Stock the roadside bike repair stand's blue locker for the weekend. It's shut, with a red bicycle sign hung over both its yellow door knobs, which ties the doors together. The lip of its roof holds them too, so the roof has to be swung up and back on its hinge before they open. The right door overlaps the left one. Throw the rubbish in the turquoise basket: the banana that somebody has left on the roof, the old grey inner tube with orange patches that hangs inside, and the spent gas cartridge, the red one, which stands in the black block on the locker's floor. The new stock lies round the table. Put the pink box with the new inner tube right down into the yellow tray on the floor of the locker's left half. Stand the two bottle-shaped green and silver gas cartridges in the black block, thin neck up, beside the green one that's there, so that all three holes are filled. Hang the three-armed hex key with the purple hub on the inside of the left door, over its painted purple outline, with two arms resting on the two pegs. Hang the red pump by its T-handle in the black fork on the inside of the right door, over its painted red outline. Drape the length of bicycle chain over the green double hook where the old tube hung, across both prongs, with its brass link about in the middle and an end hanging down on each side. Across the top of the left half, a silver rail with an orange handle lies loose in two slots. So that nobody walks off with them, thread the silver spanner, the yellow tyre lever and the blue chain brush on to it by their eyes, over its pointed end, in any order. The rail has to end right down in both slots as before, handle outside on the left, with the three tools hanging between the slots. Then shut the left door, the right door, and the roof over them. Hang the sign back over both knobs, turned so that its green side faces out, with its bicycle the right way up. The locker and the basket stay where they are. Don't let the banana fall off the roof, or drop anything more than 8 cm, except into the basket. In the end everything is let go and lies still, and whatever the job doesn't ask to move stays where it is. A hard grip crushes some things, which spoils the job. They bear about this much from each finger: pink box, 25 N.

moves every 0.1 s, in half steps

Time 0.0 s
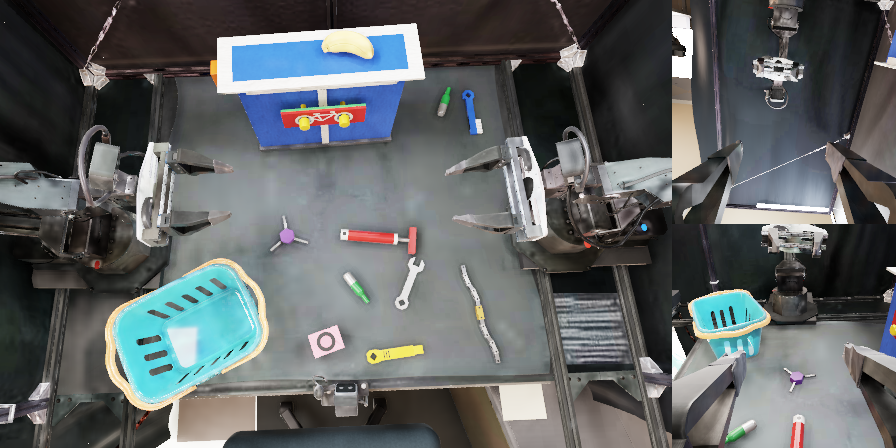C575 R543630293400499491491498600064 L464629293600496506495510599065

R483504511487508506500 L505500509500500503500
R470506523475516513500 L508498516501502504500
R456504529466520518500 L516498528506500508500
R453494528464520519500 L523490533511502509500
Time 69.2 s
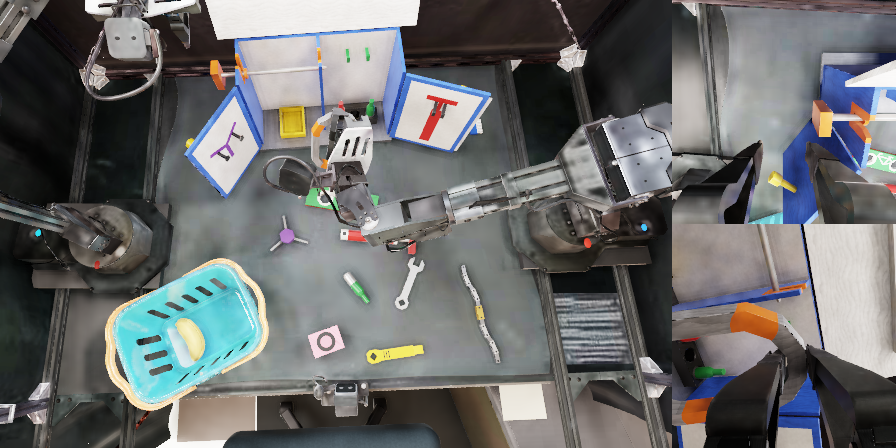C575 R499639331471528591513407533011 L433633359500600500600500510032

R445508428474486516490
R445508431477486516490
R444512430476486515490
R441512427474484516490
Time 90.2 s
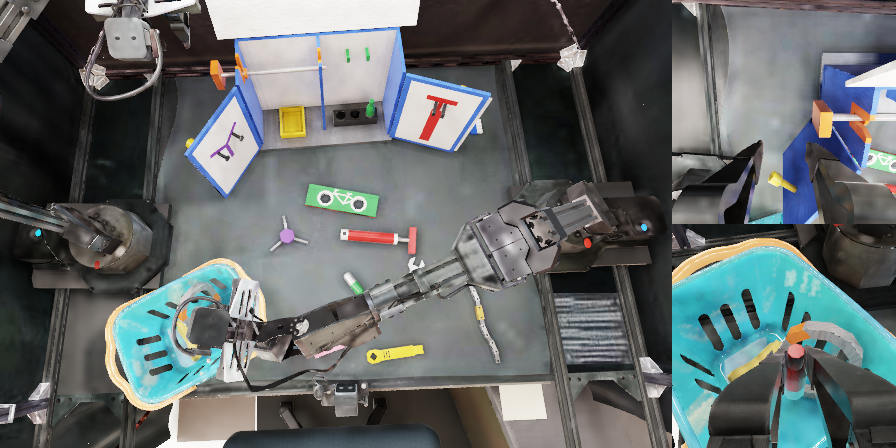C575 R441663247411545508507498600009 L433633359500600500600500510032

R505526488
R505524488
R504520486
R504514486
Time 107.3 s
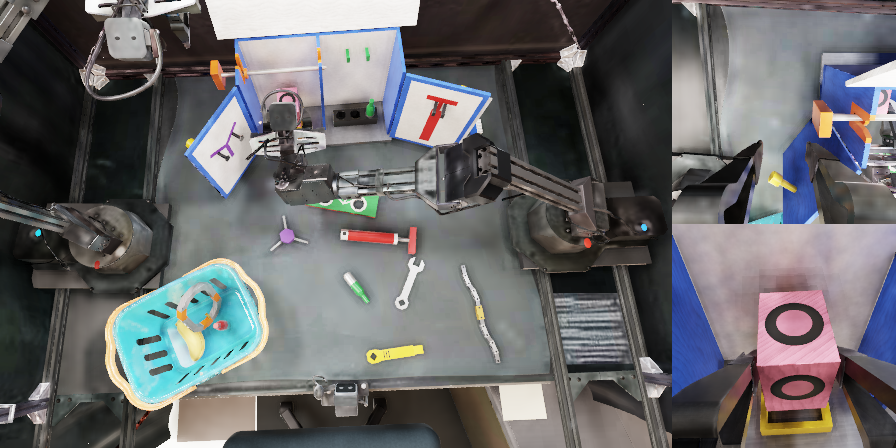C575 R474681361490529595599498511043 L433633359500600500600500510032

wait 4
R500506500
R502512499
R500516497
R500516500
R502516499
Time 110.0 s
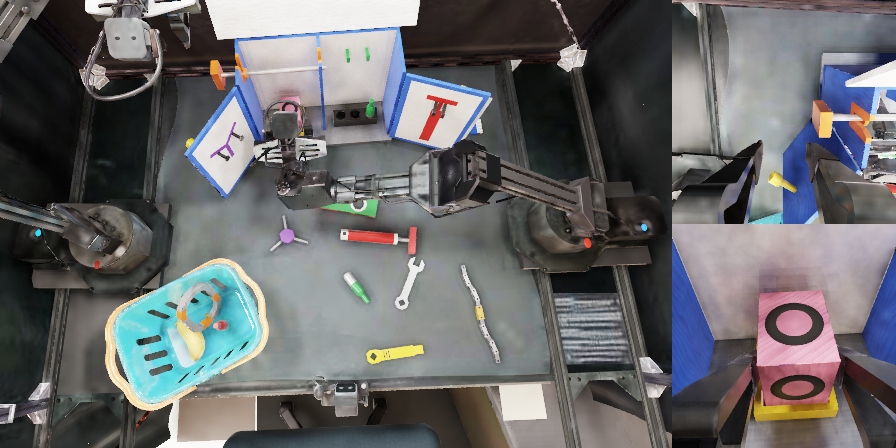C575 R474690361491530595599497510043 L433633359500600500600500510032

R498504501
hold
hold
hold
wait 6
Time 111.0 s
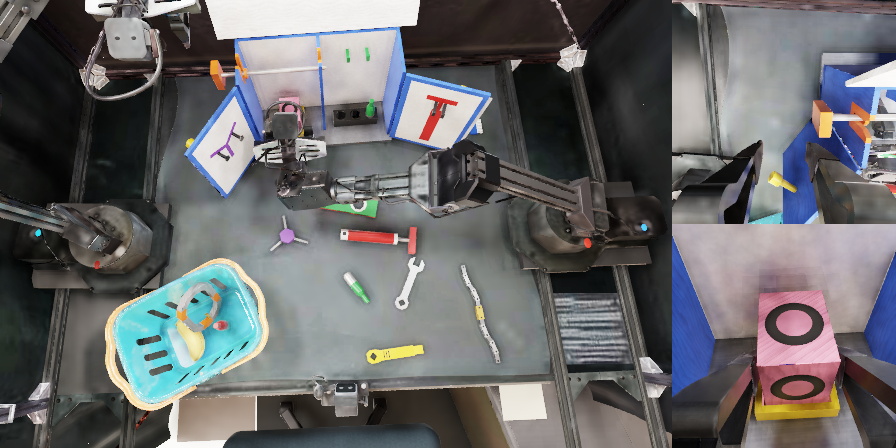C575 R474690361491529595599497510043 L433633359500600500600500510032

R499500498500500500514
R500502497500500500513
R500500500500500500508
hold
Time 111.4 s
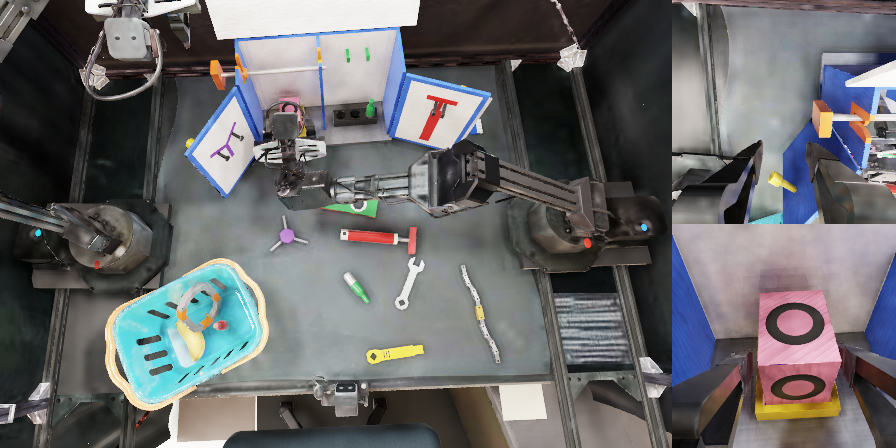C575 R474690361491529595599498510056 L433633359500600500600500510032

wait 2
R503492479
R504484458
R504478436
R503470425
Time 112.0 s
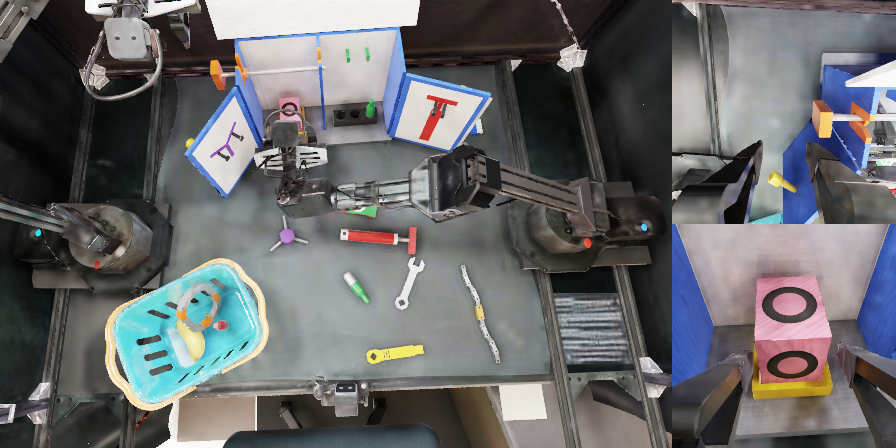C575 R475690355492529595599497510056 L433633359500600500600500510032

R502462421502482499500
R505462418503468497500
R502460428502458499494
R501468439500454500494
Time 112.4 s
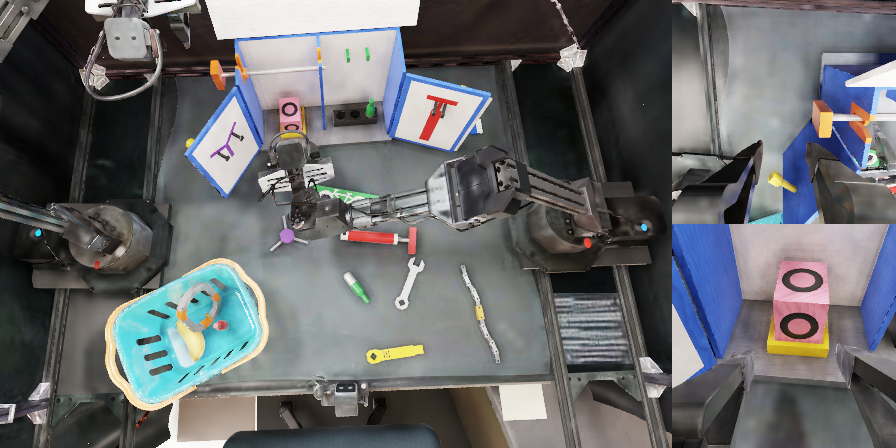C575 R475686343475529592596496528052 L433633359500600500600500510032

R502474452497454503493
R504480458495454504500
R504480461491456505495
R505484459488456505500
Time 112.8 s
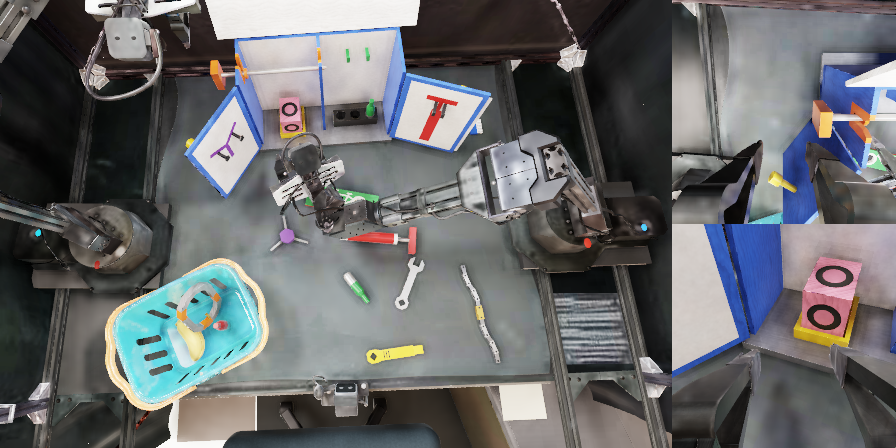C575 R475683337453530583587499549045 L433633359500600500600500510032

R506486461485456504495
R506488464483458504500
R508488470480460501495
R511490475477462501500
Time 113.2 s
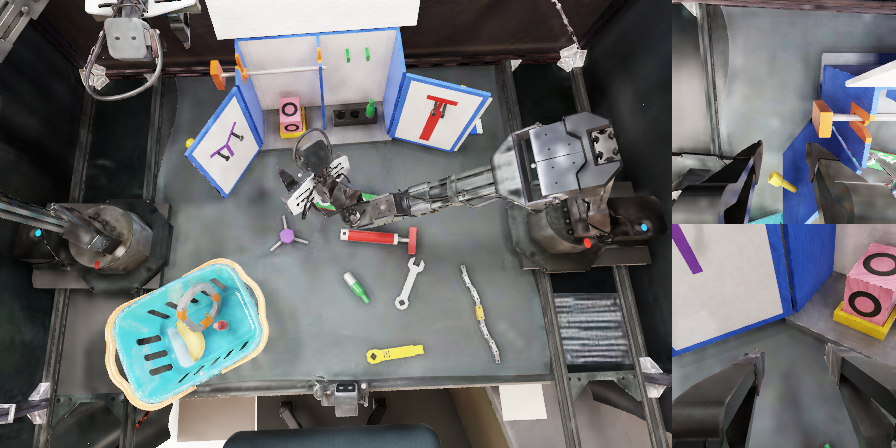C575 R474681329432536564571509570039 L433633359500600500600500510032

R512490474474464501494
R513496471475466498500
R513496468473466496495
R513498468472466492500
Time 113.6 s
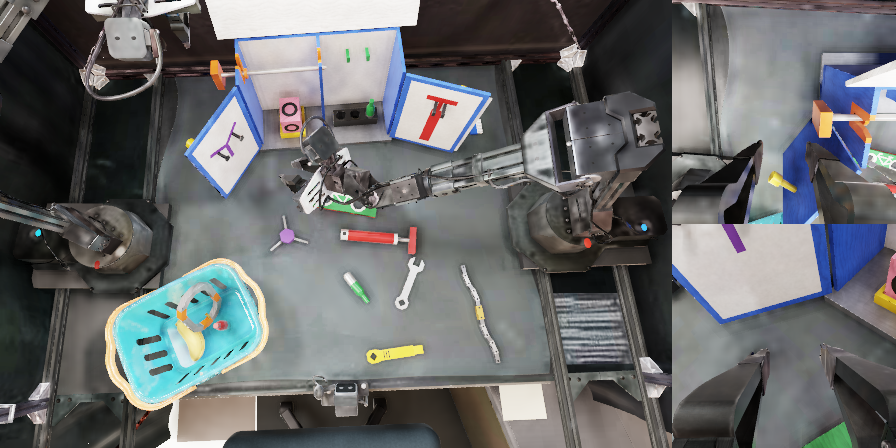C575 R474679323419545537551525582032 L433633359500600500600500510032

R513496468474466488495
R511496470473468486500
R513498466475470482500
R512496467478470480500
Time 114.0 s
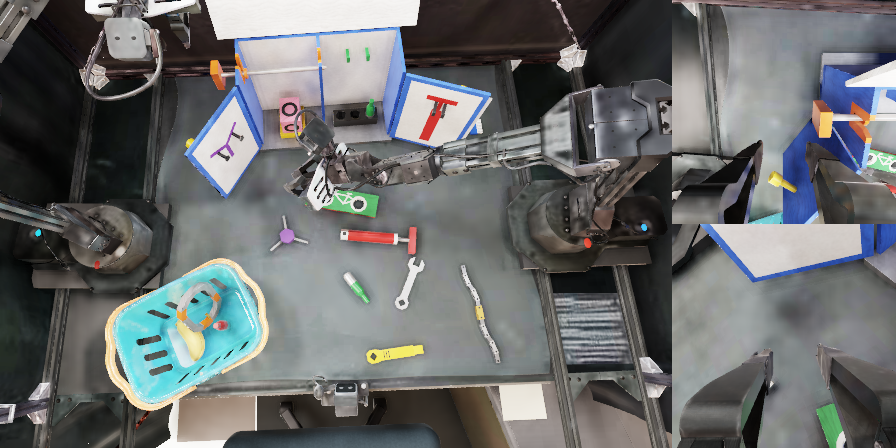C575 R476679316419557512537535586028 L433633359500600500600500510032

R507490465480470475500
R505486465483472473500
R506488464493472467500
R506488461497474466500
